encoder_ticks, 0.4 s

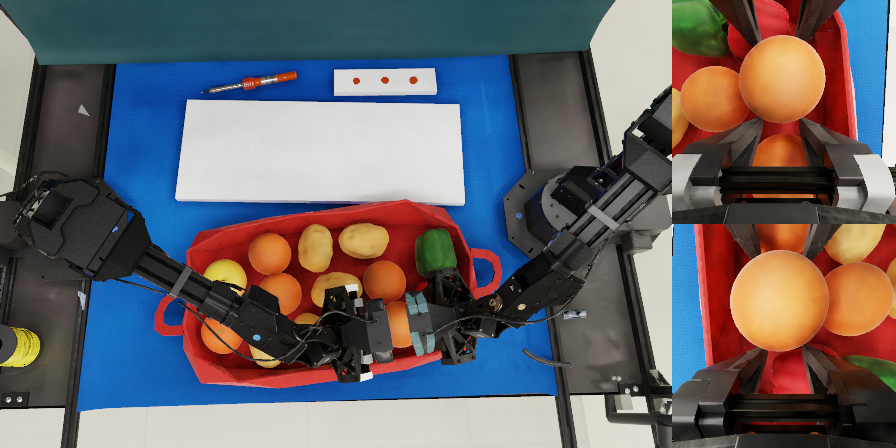R joints 46 -1 41 -34 39 61, -191 -184 66, 7 44 -90, 98 15 14, 34. L joints -29 37 -12 43 42 -60, -207 -101 71, 18 -64 -75, -98 -14 -12, 35. Camera -300 -30 977, 30 -1 -95, -2 -100 0
2573,2037,2519,1659,2491,2740,34,1719,2469,1908,2535,2524,1362,35

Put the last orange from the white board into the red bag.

2581,1993,2538,1658,2509,2735,34,1707,2441,1940,2548,2538,1350,34
